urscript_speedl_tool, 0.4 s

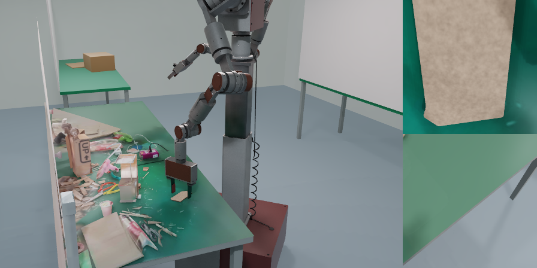R -206 525 2642, -69 68 26, 35 -1 94, 84. L -93 847 1531, 0 100 -1, 83 0 -56, 84. Base. Camera 871, 0 34 94, 100 0 0

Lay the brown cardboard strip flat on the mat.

speedl(in_tool([0.000, 0.000, 0.000, 0.00, 0.00, 0.00]), a=5) # right
rq_move(0) # right
speedl(in_tool([-0.004, 0.000, 0.006, 0.00, 0.00, -0.01]), a=5) # left
rq_move(21) # left
set_base([0.000, 0.000, 0.000])
